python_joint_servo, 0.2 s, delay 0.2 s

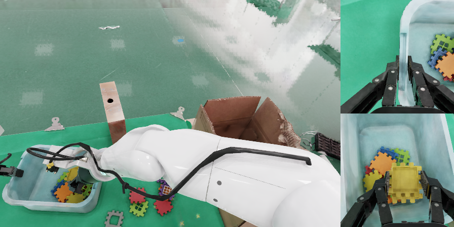R joints 88 -81 -85 61 -116 -42 74, 528 113 117, 35 49 -80, 91 -38 17, 50. L joints -94 63 65 -32 103 64 -75, 566 282 108, 28 -14 -95, -26 -96 7, 13. Camera 222 -55 745, 60 -22 -77, -23 -97 10
right.servo_j([1.535, -1.417, -1.487, 1.068, -2.019, -0.725, 1.290])
right.gripper.move(0.050)
left.servo_j([-1.632, 1.095, 1.134, -0.563, 1.791, 1.116, -1.304])
left.gripper.move(0.013)

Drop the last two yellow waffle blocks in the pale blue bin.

right.servo_j([1.494, -1.423, -1.491, 1.023, -2.015, -0.666, 1.235])
right.gripper.move(0.025)
left.gripper.move(0.003)
